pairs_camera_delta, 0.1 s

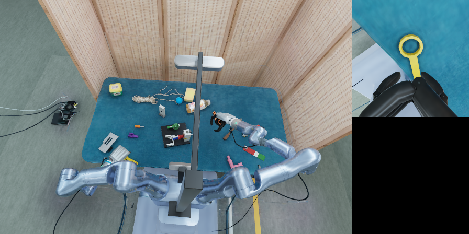R 218 60 1165, -77 55 33, -25 -73 64, 38, tips -33 97 114, -52 126 135, -52 87 95, -55 85 65, -70 83 53. L -319 257 1264, 23 52 83, 61 -74 30, 33, tips 22 98 118, 45 121 139, 38 76 82, 48 74 63, 62 70 51. Camera 1297, 2 -47 -88

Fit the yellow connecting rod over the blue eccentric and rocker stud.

R: position x=+60 y=+13 z=+0 rotation rx=+16.2 ry=+5.1 rz=+3.6 grip=+6 thumb thumb_x=+0 thumb_y=+0 thumb_z=-1 | L: position x=+5 y=+12 z=+4 rotation rx=-1.0 ry=+0.2 rz=+1.5 grip=-3 thumb thumb_x=+0 thumb_y=+0 thumb_z=+0 index index_x=+0 index_y=+0 index_z=+0 little little_x=+0 little_y=+0 little_z=+0
